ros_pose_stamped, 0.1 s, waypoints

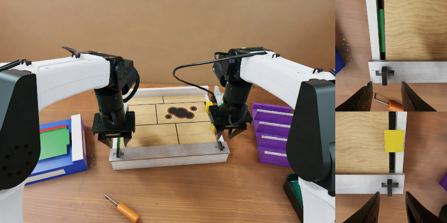R 411 -153 95, 0 0 -100, 14 -99 0, 36. L 366 142 93, 0 0 -100, 14 -99 0, 36. Camera -19 8 590, 72 0 -69, 3 -100 3
right_pose: {position: {x: 0.4112, y: -0.1532, z: 0.0953}, orientation: {x: 0.998, y: 0.070, z: 0.000, w: 0.002}}
right_gripper: {position: 0.0357}
left_pose: {position: {x: 0.3659, y: 0.1424, z: 0.0933}, orientation: {x: 0.998, y: 0.068, z: -0.002, w: 0.001}}
left_gripper: {position: 0.0359}

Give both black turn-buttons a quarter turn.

right_pose: {position: {x: 0.4092, y: -0.1533, z: 0.0893}, orientation: {x: 0.998, y: 0.070, z: -0.001, w: 0.002}}
right_gripper: {position: 0.0347}
left_pose: {position: {x: 0.3639, y: 0.1423, z: 0.0873}, orientation: {x: 0.998, y: 0.067, z: -0.003, w: 0.000}}
left_gripper: {position: 0.0353}
